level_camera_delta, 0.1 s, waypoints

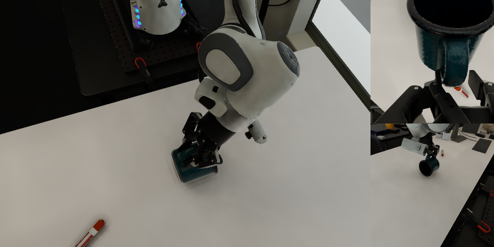R 2 710 325, -53 83 -18, 34 2 -94, 42. Camera 825, 0 86 51, 100 0 0

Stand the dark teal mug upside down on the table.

R505494513517499450499
